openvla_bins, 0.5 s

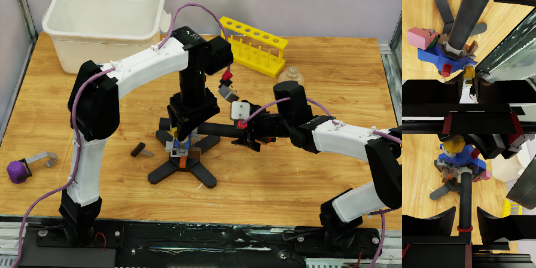R 87 -10 1393, -85 2 53, 8 -98 17, 53. L -47 -6 1342, 3 69 72, 48 62 -62, 27. Camera 1199, 0 -64 -77

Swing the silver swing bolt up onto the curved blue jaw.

128 128 128 128 128 128 158 127 128 127 127 128 129 0
